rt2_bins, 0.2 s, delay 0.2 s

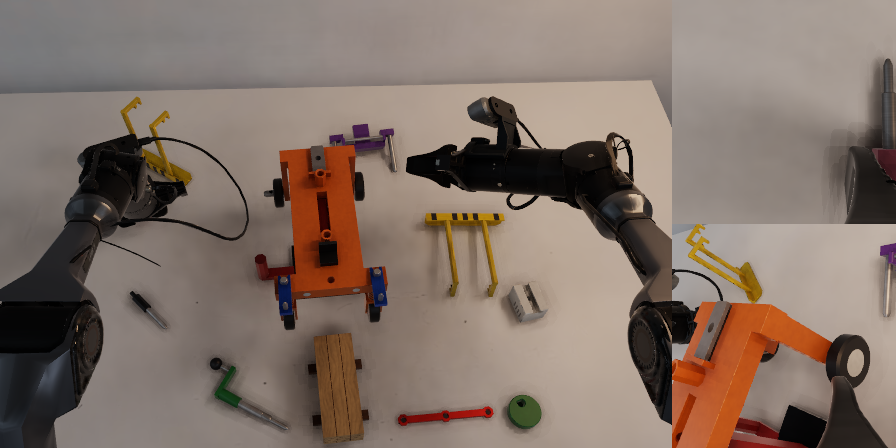R 529 -109 148, 43 77 -47, 38 -62 -68, 31. L 555 310 15, 37 13 -92, 33 -94 0, 22. Camera 15 26 813, 54 -2 -84, -3 -100 0

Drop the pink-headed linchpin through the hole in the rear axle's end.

0 128 128 128 128 128 128 177 128 128 141 127 127 130 255
